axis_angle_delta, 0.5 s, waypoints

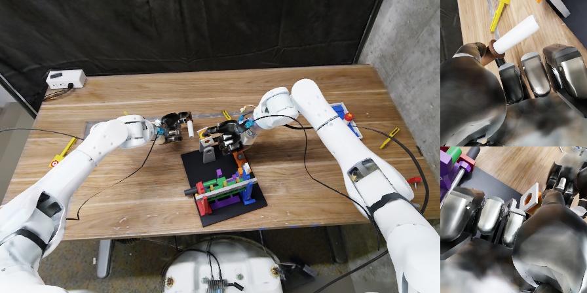R 566 29 132, 4 97 -24, -5 24 97, 32, tips -19 -145 239, -18 -188 241, 3 -143 142, 23 -147 143, 40 -148 124. L 687 85 97, 37 -91 -18, 16 25 -95, 18, tips -41 153 230, -41 180 230, -19 151 138, 1 153 133, 18 163 120. Camera 34 36 875, 55 -5 -83, -10 -100 0

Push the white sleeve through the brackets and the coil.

right position: 0.0 -0.2 -0.2; rotation: -0.96 -0.10 0.25 0.4; gripper: 0.0; thumb: 0.0 0.1 0.0; middle: 0.0 0.0 0.0; ring: 0.0 0.0 0.0
left position: 0.7 -2.3 -0.6; rotation: -0.80 0.47 0.38 17.1; gripper: 0.0; thumb: 0.0 -0.1 0.0; middle: 0.0 0.0 0.0
